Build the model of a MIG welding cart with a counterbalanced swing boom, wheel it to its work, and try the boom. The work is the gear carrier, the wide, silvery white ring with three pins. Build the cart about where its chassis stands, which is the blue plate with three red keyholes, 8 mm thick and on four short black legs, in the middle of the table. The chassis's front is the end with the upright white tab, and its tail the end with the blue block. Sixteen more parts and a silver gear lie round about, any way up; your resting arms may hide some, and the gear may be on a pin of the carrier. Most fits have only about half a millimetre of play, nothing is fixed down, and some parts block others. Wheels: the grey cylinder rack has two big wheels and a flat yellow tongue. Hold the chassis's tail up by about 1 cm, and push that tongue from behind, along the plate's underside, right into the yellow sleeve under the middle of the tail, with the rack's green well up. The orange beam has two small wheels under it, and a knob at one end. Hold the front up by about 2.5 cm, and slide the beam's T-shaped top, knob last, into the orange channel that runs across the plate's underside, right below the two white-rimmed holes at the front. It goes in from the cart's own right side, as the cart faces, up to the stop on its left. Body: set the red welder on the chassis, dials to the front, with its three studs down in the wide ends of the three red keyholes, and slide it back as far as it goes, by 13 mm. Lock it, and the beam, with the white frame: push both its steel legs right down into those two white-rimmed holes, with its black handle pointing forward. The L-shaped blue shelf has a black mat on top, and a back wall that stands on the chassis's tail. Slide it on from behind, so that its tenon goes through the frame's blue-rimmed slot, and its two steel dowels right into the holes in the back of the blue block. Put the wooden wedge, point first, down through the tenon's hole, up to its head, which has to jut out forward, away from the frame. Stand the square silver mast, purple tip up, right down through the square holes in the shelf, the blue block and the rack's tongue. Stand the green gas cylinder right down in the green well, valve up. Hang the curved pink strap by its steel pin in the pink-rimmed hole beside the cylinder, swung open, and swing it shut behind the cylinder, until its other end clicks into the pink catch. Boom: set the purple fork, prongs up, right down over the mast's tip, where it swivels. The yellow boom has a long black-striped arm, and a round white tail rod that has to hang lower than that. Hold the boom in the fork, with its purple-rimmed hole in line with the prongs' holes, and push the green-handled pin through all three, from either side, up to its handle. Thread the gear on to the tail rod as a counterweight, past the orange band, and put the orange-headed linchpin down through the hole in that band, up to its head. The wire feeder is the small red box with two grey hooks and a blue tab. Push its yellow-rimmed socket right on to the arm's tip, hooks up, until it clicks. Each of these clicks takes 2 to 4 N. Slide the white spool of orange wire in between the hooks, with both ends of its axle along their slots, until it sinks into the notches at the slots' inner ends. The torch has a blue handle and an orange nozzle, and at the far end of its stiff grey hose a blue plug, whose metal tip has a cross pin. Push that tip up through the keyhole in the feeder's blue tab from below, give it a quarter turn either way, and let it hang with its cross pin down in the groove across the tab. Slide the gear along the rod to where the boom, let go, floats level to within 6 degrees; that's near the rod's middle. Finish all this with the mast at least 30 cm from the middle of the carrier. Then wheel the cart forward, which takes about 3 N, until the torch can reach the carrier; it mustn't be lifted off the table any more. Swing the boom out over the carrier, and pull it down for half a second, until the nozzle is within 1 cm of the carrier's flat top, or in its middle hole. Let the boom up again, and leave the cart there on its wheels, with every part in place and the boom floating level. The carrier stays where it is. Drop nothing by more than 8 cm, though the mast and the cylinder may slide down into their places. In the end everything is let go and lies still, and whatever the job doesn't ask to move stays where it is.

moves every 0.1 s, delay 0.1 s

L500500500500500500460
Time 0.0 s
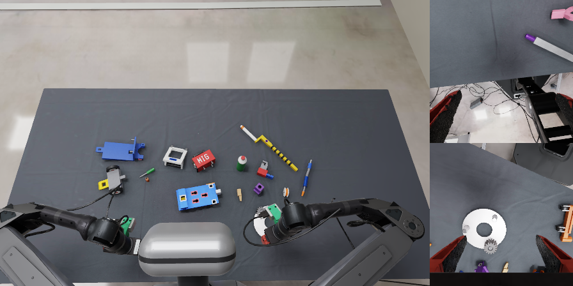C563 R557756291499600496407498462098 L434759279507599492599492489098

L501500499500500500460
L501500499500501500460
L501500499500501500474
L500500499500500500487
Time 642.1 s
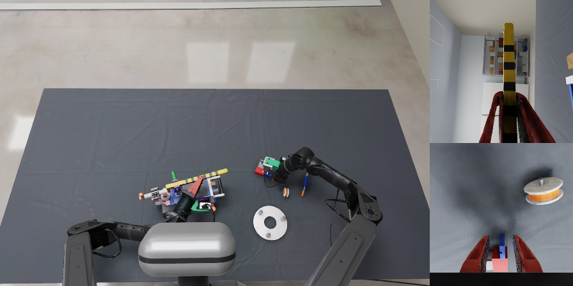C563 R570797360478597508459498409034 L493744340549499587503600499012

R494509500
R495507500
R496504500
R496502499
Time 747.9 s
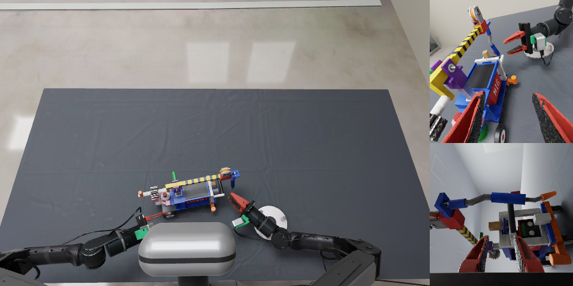C563 R519771332424495565488599494036 L465748302583533545537530412049

R501505502502499496500
R501504502502499497500
R501504502502499497500
R500504502501499497500
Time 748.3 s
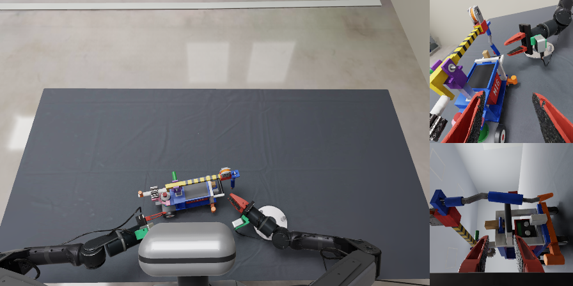C563 R519772332423496563492600496036 L465748302583533545537530412049

R500503502501499497500
R501503502
R501504502501499498500
R501505502502499497500
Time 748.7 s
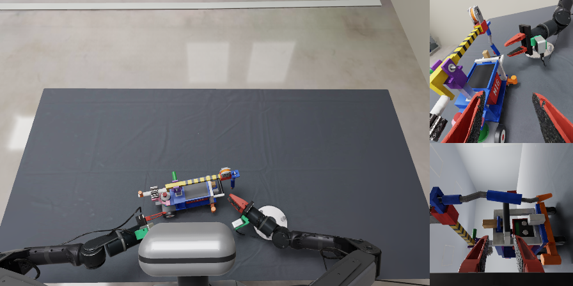C563 R519773332422497562495600498036 L465748302583533545537530412049

R501504502501499497500
R500504502501499498500
R500503502501499498500
R501503502
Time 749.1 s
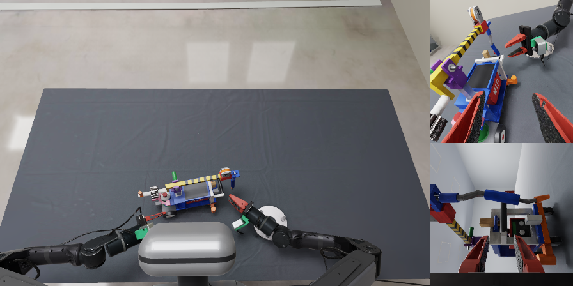C563 R519774332421498561497600500036 L465748302583533545537530412049

R500502502
R500501502
R500501502
R500501502
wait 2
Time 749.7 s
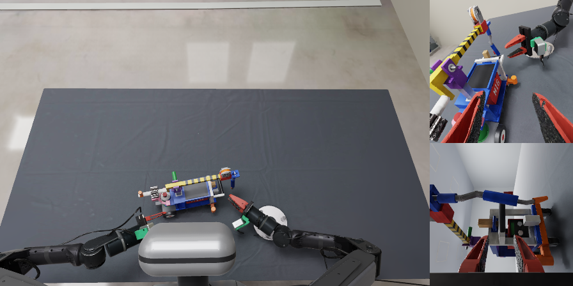C563 R519774332421499561498600500036 L465748302583533545537530412049

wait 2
R497500503
R494500505500501499500
R491499506
R490498504
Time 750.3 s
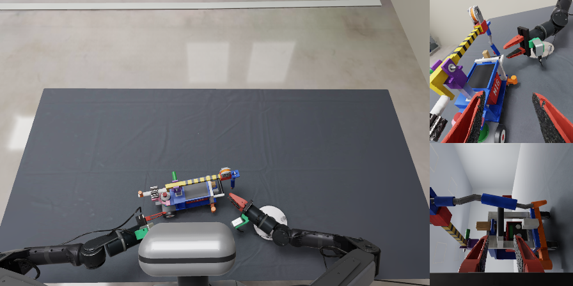C563 R518775334421500562500600500036 L465748302583533545537530412049

R491498504
R493500504
R494500504
R494500503
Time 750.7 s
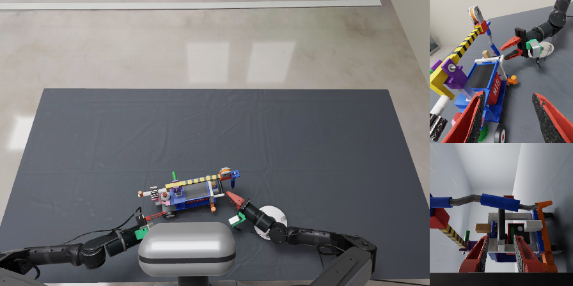C563 R516774335421500562500600500036 L465748302583533545537530412049

R494500503
R494500503
R495499502
R495499502
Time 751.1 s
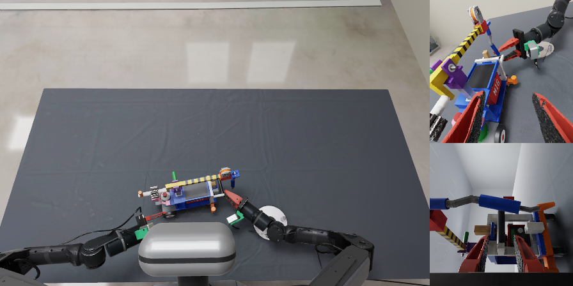C563 R514775337421500562500600500036 L465748302583533545537530412049

R496500502
R496500502
R496500502
R496500501
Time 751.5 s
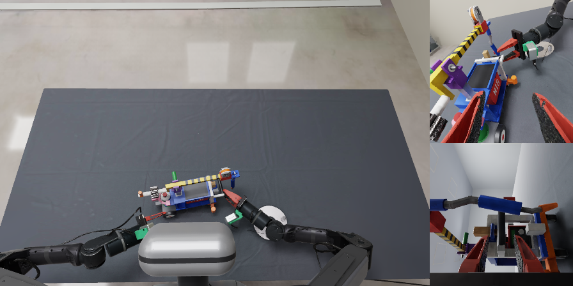C563 R513774337421500562500600500036 L465748302583533545537530412049

R496500501
R497500501
R497500502
R497500502
